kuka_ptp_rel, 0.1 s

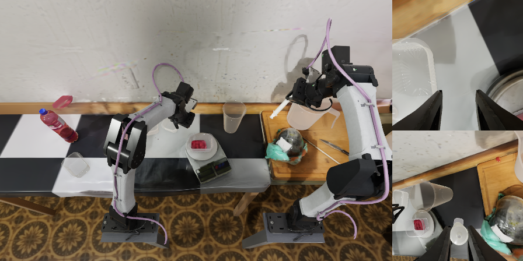R joints -4 93 105 -74 -18 17, 375 -284 303, 46 28 -84, -19 -90 -40, 15. L joints -26 118 91 -44 -1 1, 423 110 86, 29 -12 -95, -44 -90 -2, 34. Camera -120 44 883, 53 2 -85, 0 -100 -2

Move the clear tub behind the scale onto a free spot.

R: PTP_REL {A1 0.11, A2 2.04, A3 2.81, A4 -0.15, A5 6.64, A6 3.05}
R: GRIP(10.6)
L: PTP_REL {A1 0.20, A2 0.65, A3 0.59, A4 -0.11, A5 -0.38, A6 0.03}
L: GRIP(32.9)
